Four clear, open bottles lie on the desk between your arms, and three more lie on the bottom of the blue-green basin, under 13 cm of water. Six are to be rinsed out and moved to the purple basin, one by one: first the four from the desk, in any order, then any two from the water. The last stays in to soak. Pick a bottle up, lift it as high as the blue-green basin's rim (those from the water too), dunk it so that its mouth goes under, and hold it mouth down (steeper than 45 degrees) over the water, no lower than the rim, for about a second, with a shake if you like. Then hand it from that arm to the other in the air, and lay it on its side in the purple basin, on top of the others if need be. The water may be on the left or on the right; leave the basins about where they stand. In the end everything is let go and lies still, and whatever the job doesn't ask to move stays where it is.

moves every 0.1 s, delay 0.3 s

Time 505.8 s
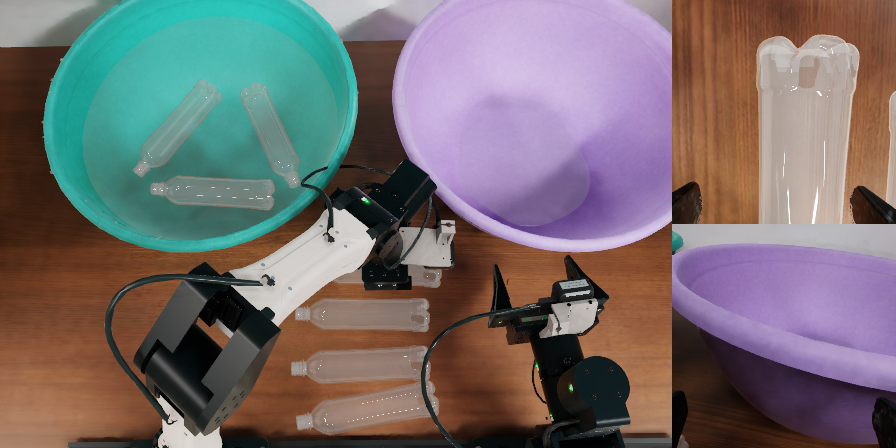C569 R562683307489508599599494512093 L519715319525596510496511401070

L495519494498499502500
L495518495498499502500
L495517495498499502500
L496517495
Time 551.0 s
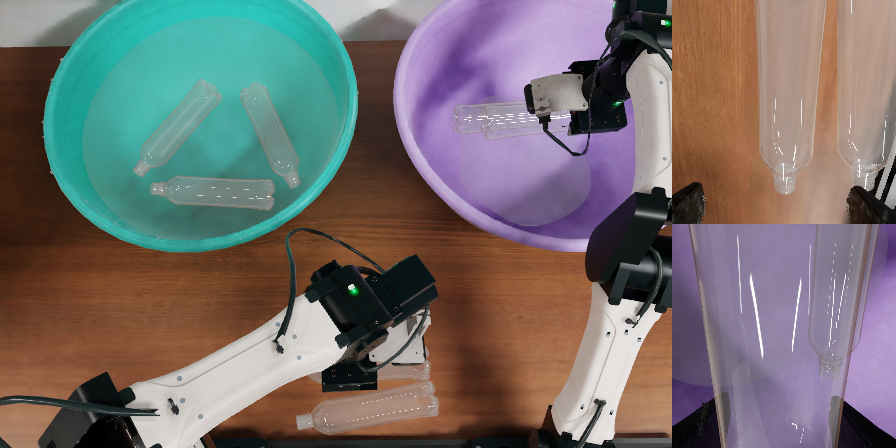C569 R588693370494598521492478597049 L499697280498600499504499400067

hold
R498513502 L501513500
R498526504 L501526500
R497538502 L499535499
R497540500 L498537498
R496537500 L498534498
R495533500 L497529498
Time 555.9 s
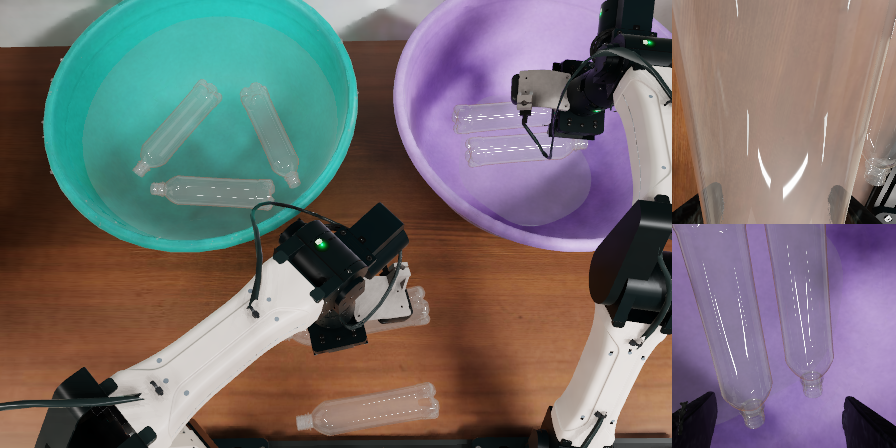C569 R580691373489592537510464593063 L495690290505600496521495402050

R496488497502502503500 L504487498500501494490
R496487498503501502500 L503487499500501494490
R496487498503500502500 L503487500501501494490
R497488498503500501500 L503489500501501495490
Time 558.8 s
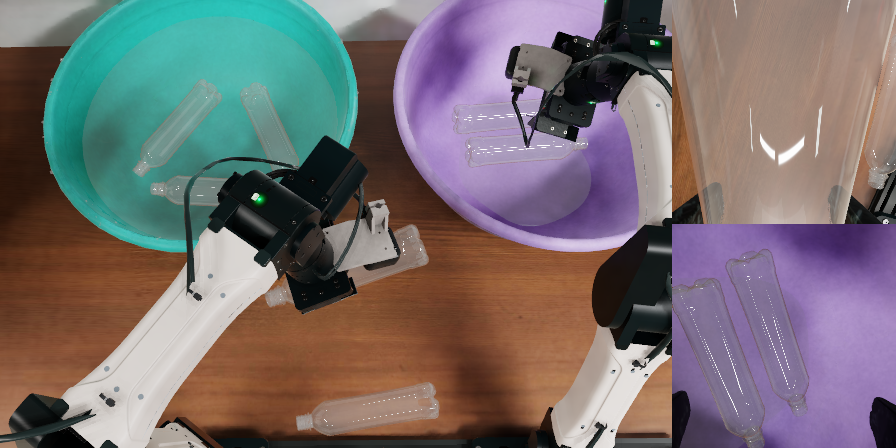C569 R572681373476586545526461588090 L494674301522597504530497405050

R464475493501498523500 L498487536505496492490
R465472493501498523500 L498489537505496492490
R465472493501498523500 L498489538505497491490
R466473493501498523500 L497493539504497490490
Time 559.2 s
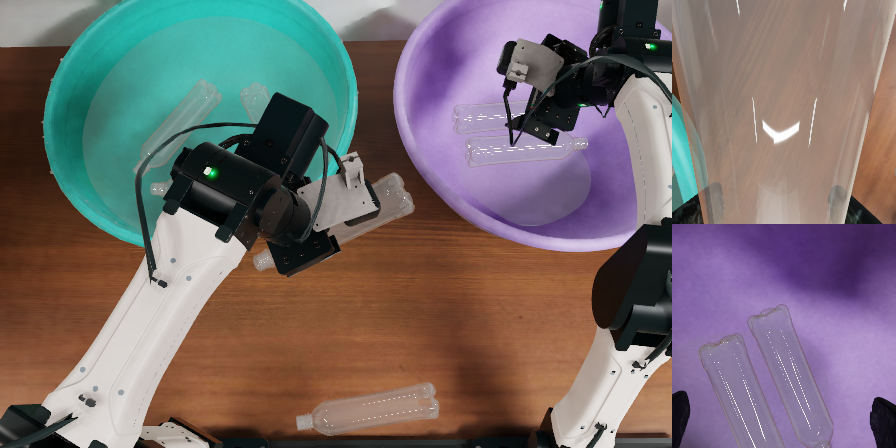C569 R563680372459580543533469589090 L490665312530594516538504407050

R466474492500497523500 L497495540505496489490
R467474491499497524500 L498500540505496487490
R468474491498496524500 L498504540505496486490
R469474490498496523500 L498511539504495485490
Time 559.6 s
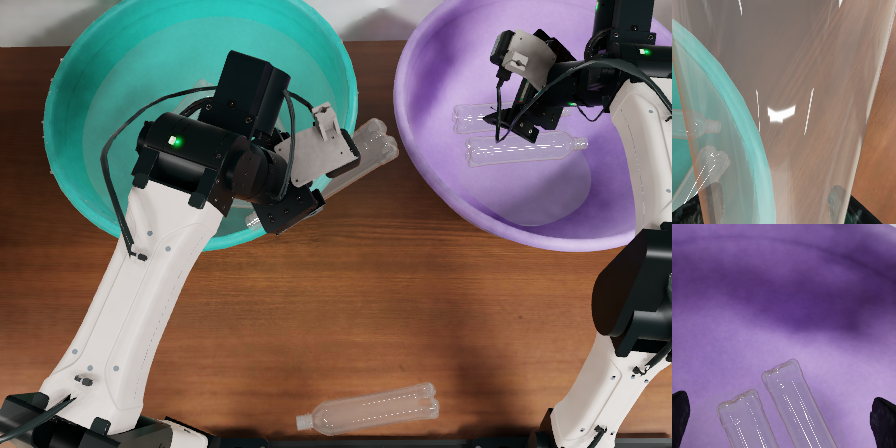C569 R554675371442569544538475589090 L487659325536589527545508411049

R469473491498495523500 L499520536502495485490
R469473490497495523500 L499531532500495485490
R470472489497494523500 L499536531499494484490
R470472488496494523500 L499540529498494483490
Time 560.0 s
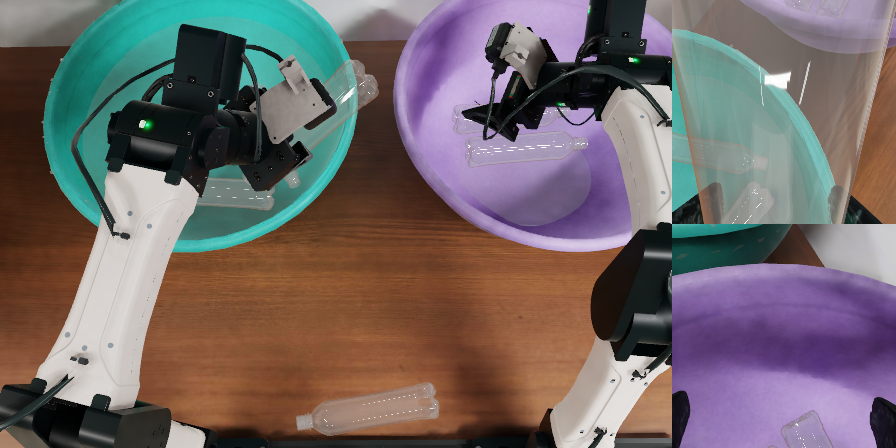C569 R546671371428556542540484590090 L484655341546578543553515417049

R469471487495494523500 L500543527497495483490
R469471486493494522500 L500548524495496484490
R470472485492493522500 L501550522495497484490
R473474486491494520500 L501555516494498487490
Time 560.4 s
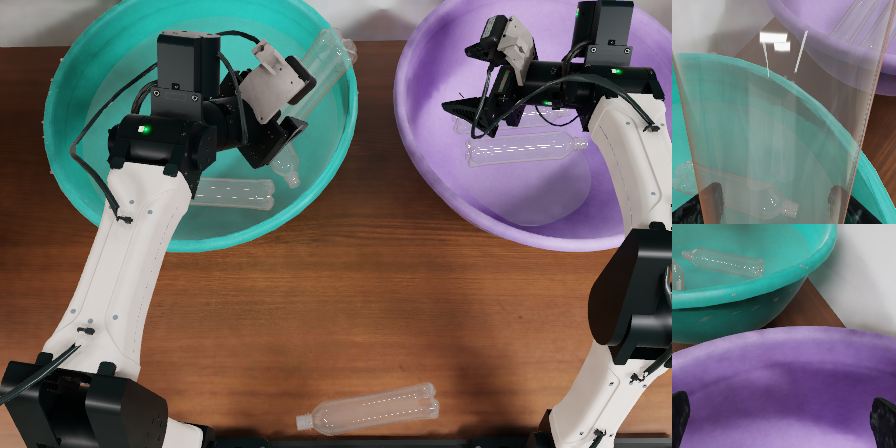C569 R536666371415536538538493592090 L481661356554562557562516423049

R475476485489494518500 L502558510493499489490
R477478486489495516500 L503561503492500492490
R478478487489495514500 L504563498492501494490
R480480488489496513500 L504550495492501496490
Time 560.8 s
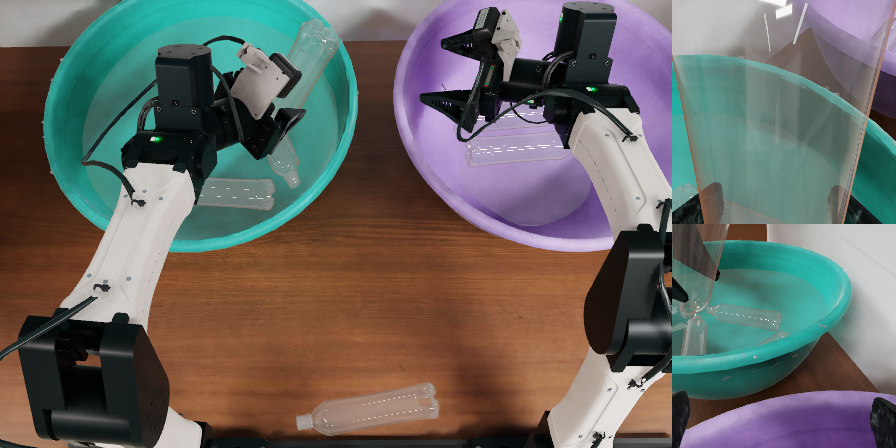C569 R529661370408521534535499594090 L480670364559553561567512426049

R481481489489496512500 L503535493492501497490
R482482490489496512500 L503522494494501497490
R483483491489496511500 L503517495495501497490
R483486492488496511500 L502506494495502497490
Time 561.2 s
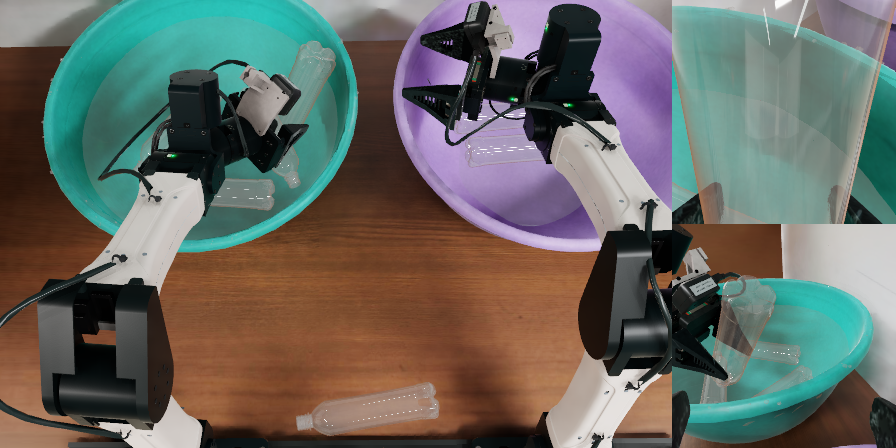C569 R522656368405509529530506595090 L480682365560552561567508426049

R484490494487496511500 L501494494494503496490
R484494497486496511500 L500480495496504495490
R483500500484495511500 L500462501501504494490
R482506503482495511500 L501454502503505494490
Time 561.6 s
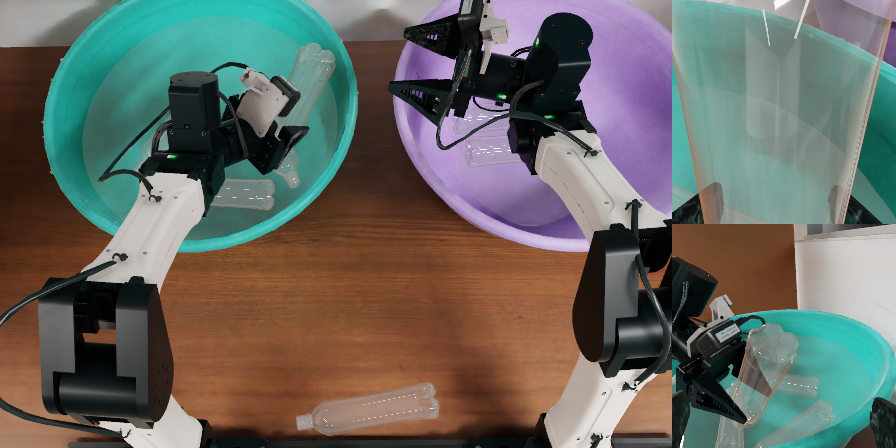C569 R516648366403497525524509597090 L480684364561553559567504426049

R482507504481494511500 L502451500503505494490
R481503505482493511500 L502448499504505494490
R480498507484493512500 L502448498505505494490
R476491508485492512500 L501447498505505494490
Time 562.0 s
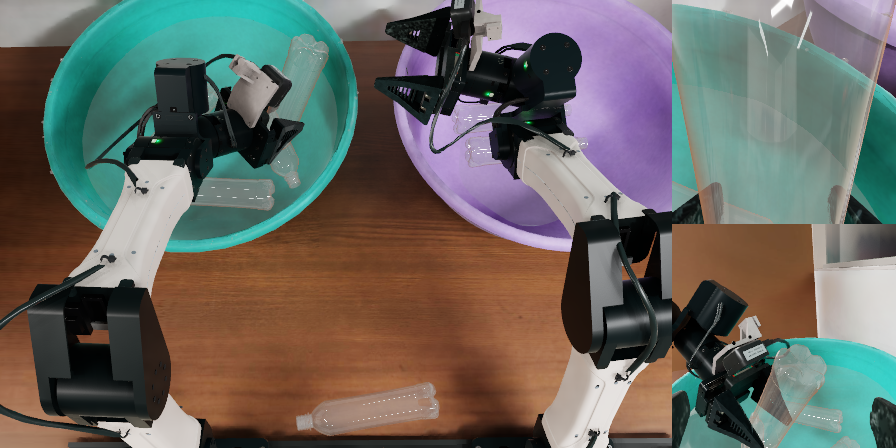C569 R511643363402486517516513598090 L479677364565553554565497424049

R474487509486492513500 L501447498505505494490
R471486510487494511500 L501447497505506494490
R470488512488497508500 L501449497504506494490
R469487512492500506500 L502465498504505495490
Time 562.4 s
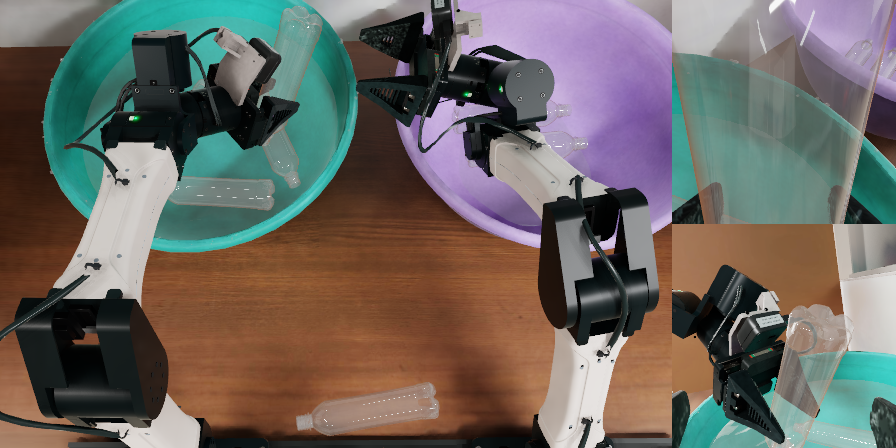C569 R503642361403478508503521598090 L478664364569550552563494422049

R469486513496502505500 L503481500503504497490
R470487513498504504500 L504497499501503498490
R474490514500505504500 L503498500
R478492513502505504500 L503499501
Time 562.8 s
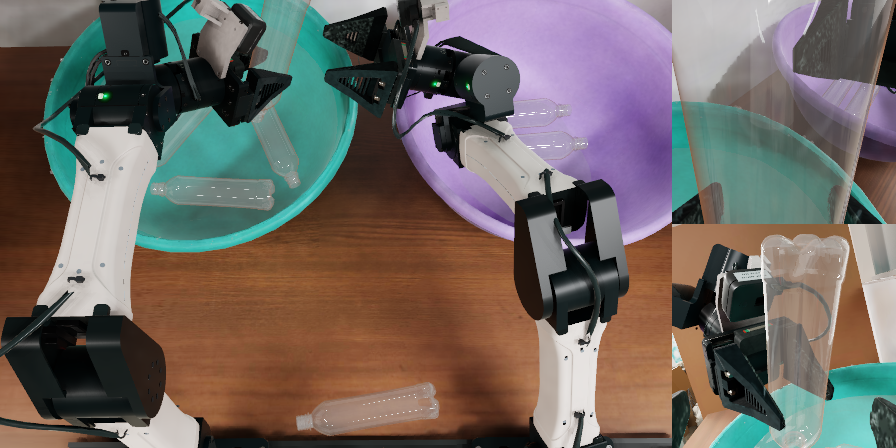C569 R493639361404473503494531595090 L478650364573545551560494420049

R487495513502506504500 L502499501
R489497514501506503500 L502500501
R489498514501505502500
R488496512502505502500
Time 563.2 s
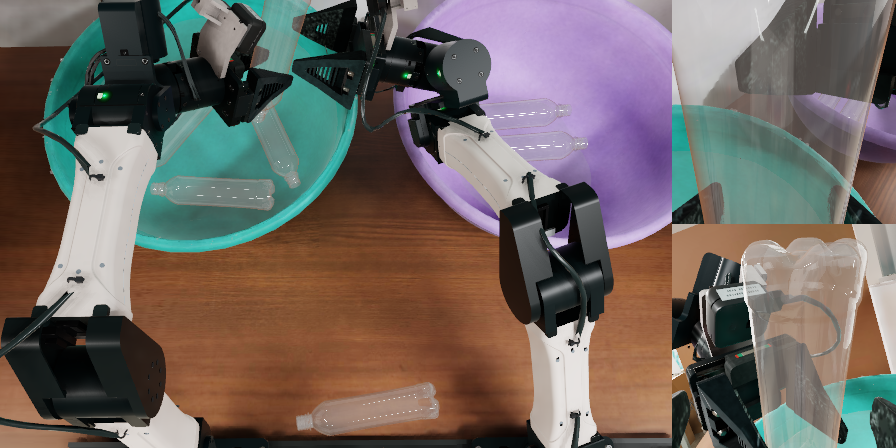C569 R484635361404472502493533594090 L478650363574544551559494419049

R488497511502504502500 L501502501
R489498511501504503500 L500502501
R490498512501504503500
R490500512500504502500
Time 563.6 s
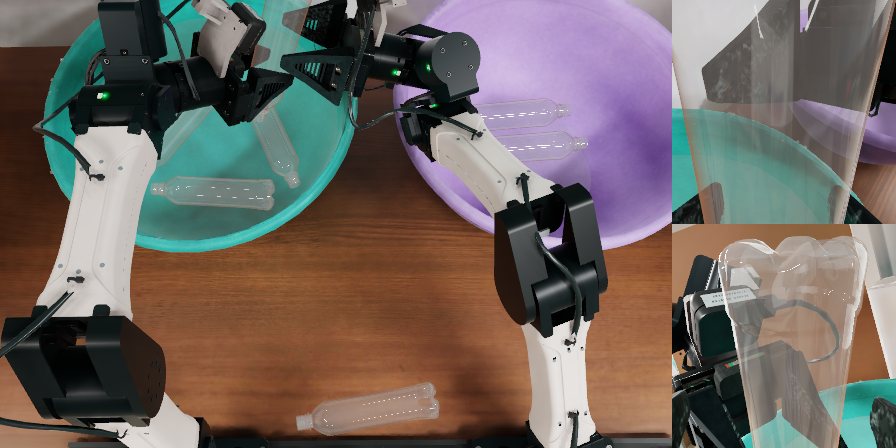C569 R481634362404472503494532594090 L479649363575543550558494419049

R492500512500504502500
R495500511500504502500
R496501511500504502500
R497502511500504502500
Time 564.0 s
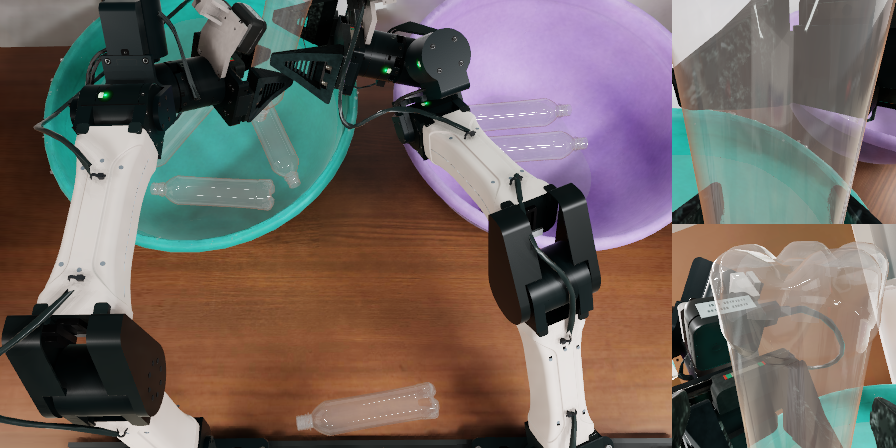C569 R479634363404472503494532595090 L479650363575543550558494419049

R497502511500504502500
R497502511500504502500
R498502509500504501500
R499500505
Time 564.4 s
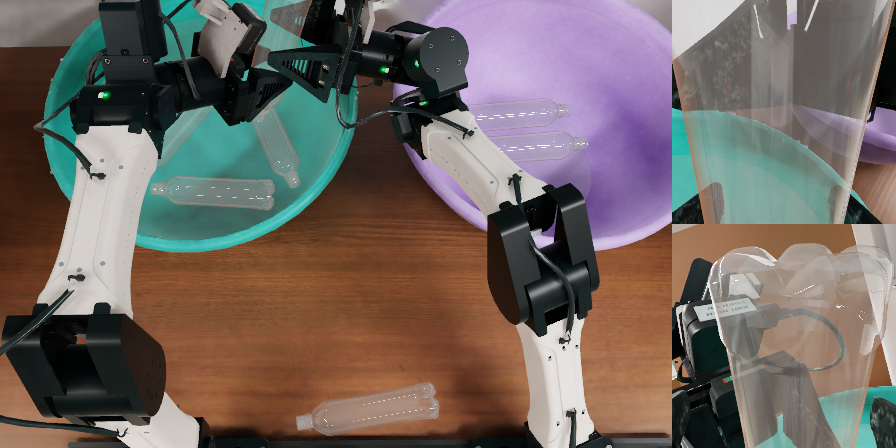C569 R478633363404471503494531595090 L479650363575543550558494419049

R500498502
R500498500
hold
hold
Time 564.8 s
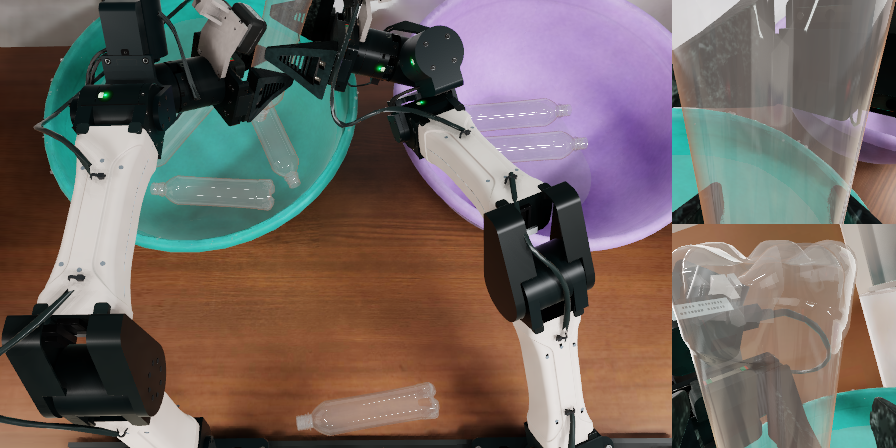C569 R477634365405470507497532595090 L479650363575543550558494419049

hold
R500500499499499500460
R500499499499499500460
R500500499499499500460
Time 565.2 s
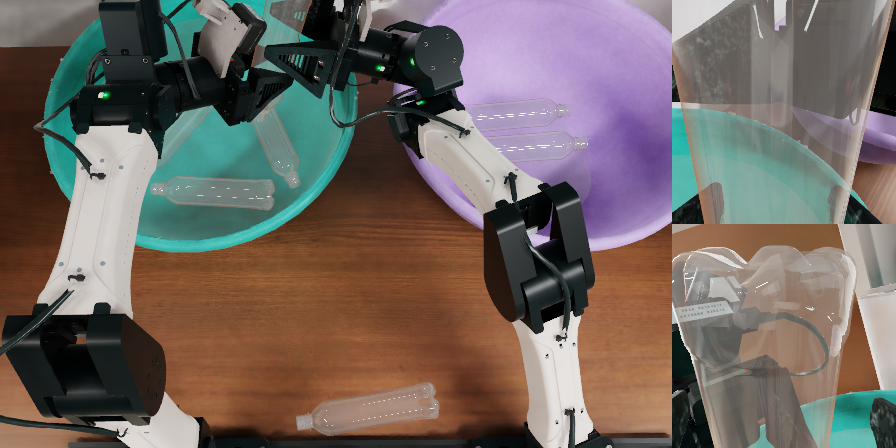C569 R477634365405470507497531595090 L479650363575543550558494419049

R500500499500499500460
R501500501499500500460
R501500501499500500460
R501500501499500500460
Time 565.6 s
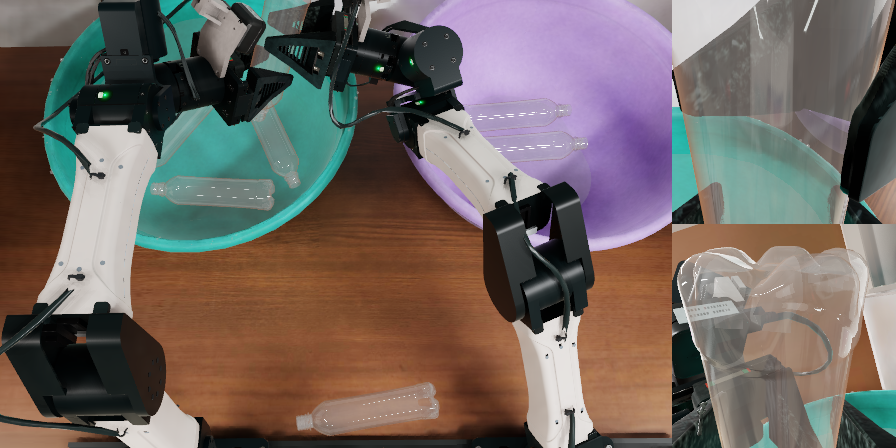C569 R477634365405470506497531595050 L478650364575543550558494419049

hold
hold
hold
hold
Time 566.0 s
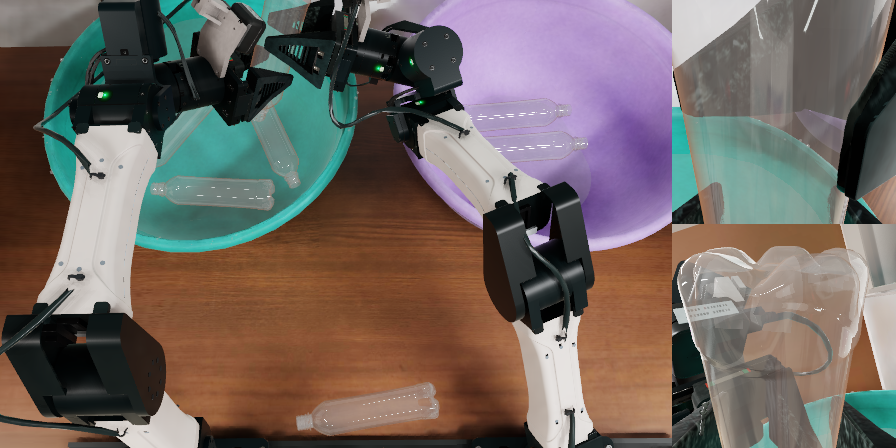C569 R477634365405470506497531595049 L478650364575543550558494419049

hold
hold
hold
L501499500500500500522
L501499500500500500522
L500499500500500500518
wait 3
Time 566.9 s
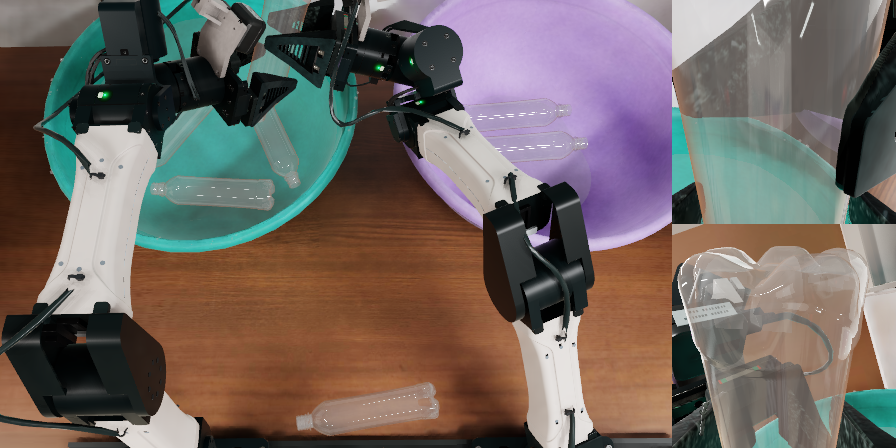C569 R477634365405470506496533594049 L478650364575543550558494419068

hold
R513502503504503496490 L491495494
R526505505505506493490 L483491487
R534500499509508488490 L480489479500500502500
R540488491514509485490 L480484473502501503500
R539470480521507485490 L491484468503503505500
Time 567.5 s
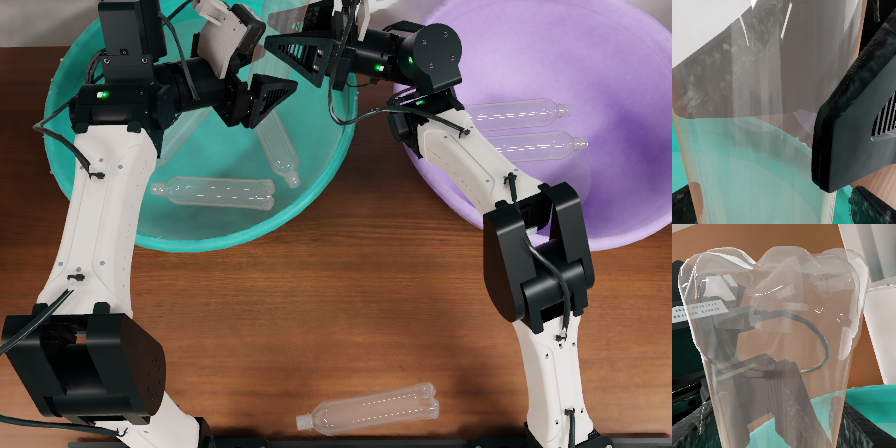C569 R477636366404473508498535594049 L478650363575544549558492419069

R535463473526504485490 L500490466502504507500
R532470474525502485490 L507500467501505508500
R531480477523501485490 L510509469499505510500
R531485480522501486490 L513517469497505511500
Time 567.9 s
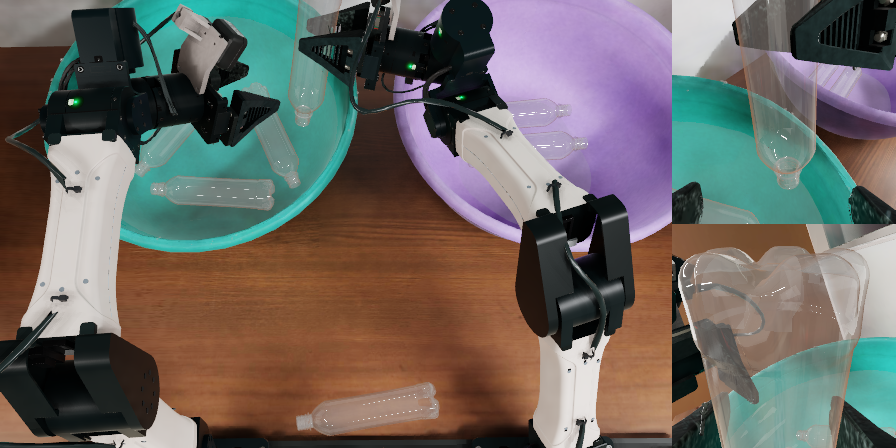C569 R489640369402491519514537592049 L473649354574549546557489419069

R531482481523500486490 L513520470496505511500
R532477480525500486490 L513520470496505512500
R533473479526500485490 L512519471496505512500
R535477480527501483490 L512519471496505512500
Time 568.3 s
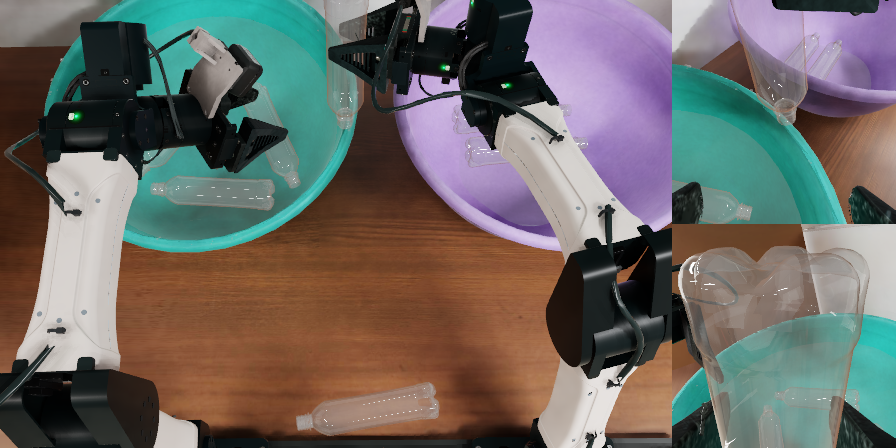C569 R498641365403508523524528593049 L477651345573556539553491415069

R538482483527502481490 L511520470496505512500
R538490486526502479490 L511521470496505513500
R538496488525502478490 L510521469495505513500
R536504489524502478490 L510521469495504513500
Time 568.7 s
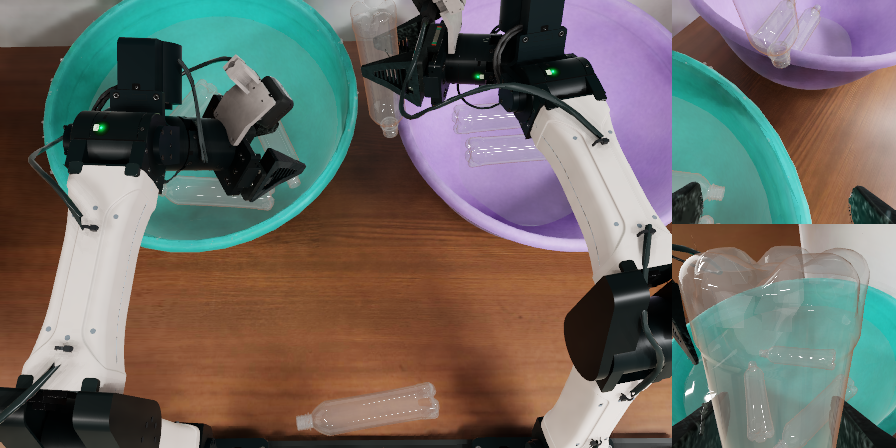C569 R509642361406524525530516594049 L482656336570565530547490412069

R535508489522502478490 L509521470495504513500
R532514486519502478490 L508521469495504513500
R531520485516502479490 L507521469495504513500
R530525485514503480490 L507521469494503513500
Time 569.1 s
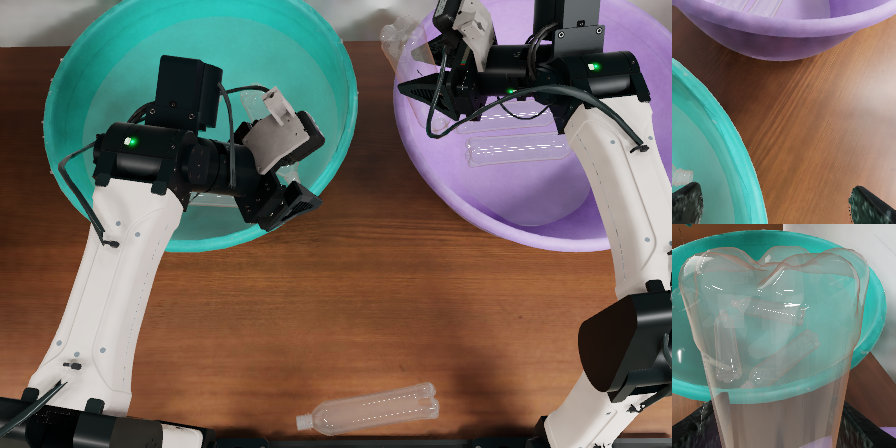C569 R522647358416542534535493594049 L489661325564574520540489409069

R530527485513503481490 L507521469494503512500
R528526486514503483490 L507521470494502512500
R528526486513503483490 L507521470494502513500
R528526486511504483490 L507521470494502513500
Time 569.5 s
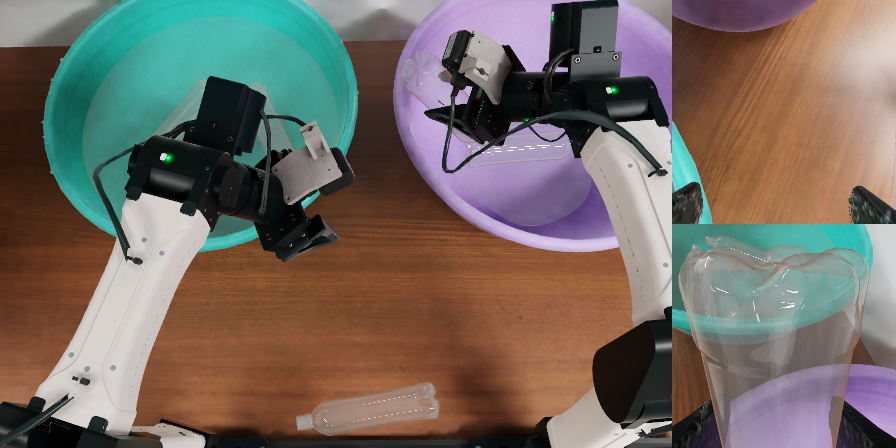C569 R529656355427554541534477591049 L493666317558581511535488407069

R528527487510504483490 L506521470494502513500
R530526489508504483490 L505522470494502513500
R531526489506504482490 L505521471494502513500
R533524493502503480490 L505522471494502513500
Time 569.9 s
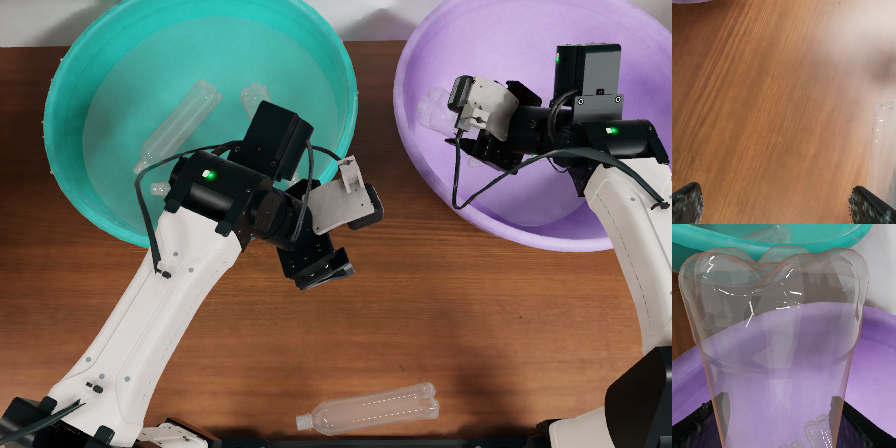C569 R538667352439562550533462587049 L498671307549587502529486405069

R535521495499502478490 L506522471494502513500
R535518498495500478490 L505525471493502514500
R534515503492499478490 L505526472493501514500
R532511509490496479490 L505528472492501515500
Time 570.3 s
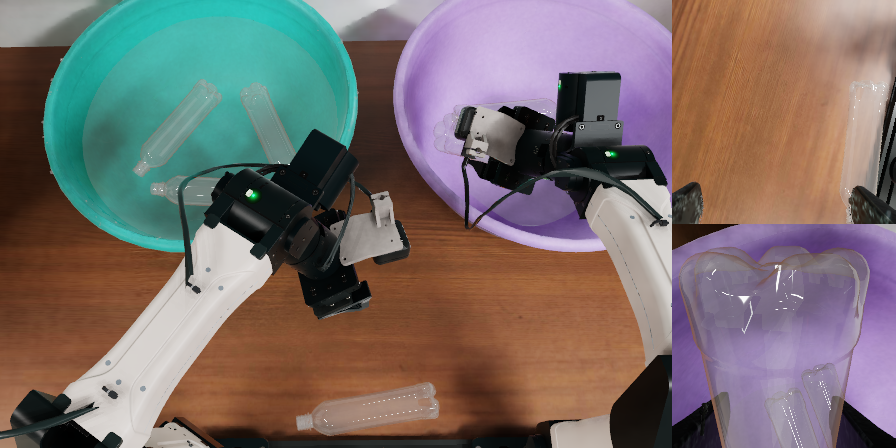C569 R547677349454572553528456585049 L503675298541591494523483404069

R531508510489495480490 L505527472492502515500
R529505511489493482490 L505527472493502515500
R528505511488492483490 L505526473494502514500
R527505511487491485490 L504526473494502514500
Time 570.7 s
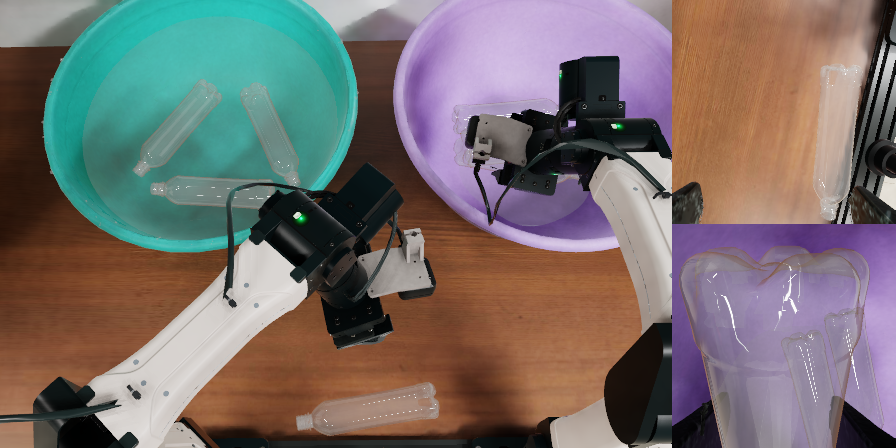C569 R556684348472587540518464592049 L508679288531594485519479404069

R526505511486491486490 L503526473494502515500
R519503509492493490490 L499521482496500512500
R516503509494493492490 L498520484497500511500
R515502505492493493490 L498519485498500511500
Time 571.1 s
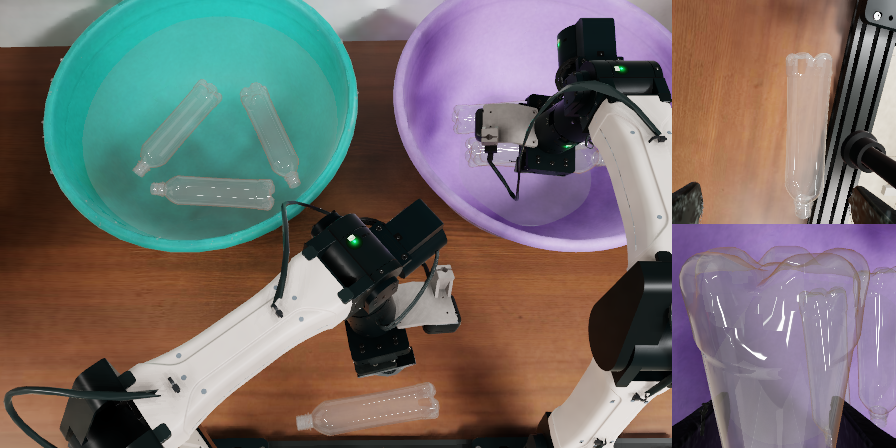C569 R564686351486597520507481598049 L512685279520595477514474404069

R515504506492493494490 L499521484497501511500
R512506505494495496490 L496517489498499510500
R509507503496496497490 L494516493499499508500
R507507502497497498490 L494516494500499507500
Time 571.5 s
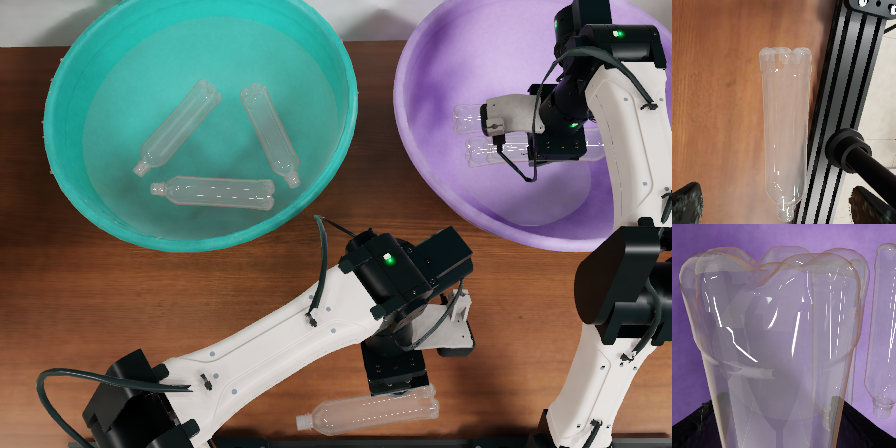C569 R569687353494599508499491600049 L515689273513595473513471405069

R506508501497497499490 L494518494500499507500
R505510500496497499490 L493519494500499507500
R505510500496497499490 L494519495500499507500
R506509500496497499490 L494518495500499507500
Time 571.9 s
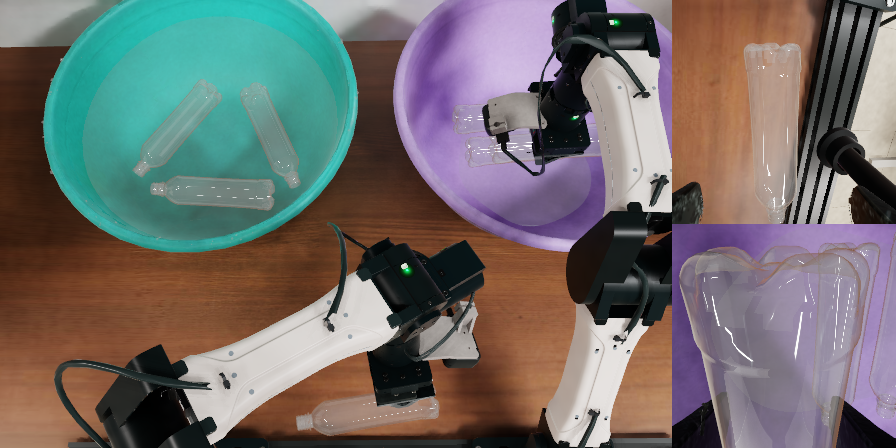C569 R572689355498600503495497600049 L516691270509595471513470406069

R505508500497498500490 L494518496500499506500
R504506500 L493515497501499506500
R503503500 L493513498501499506500
R502502499 L493512499501499505500
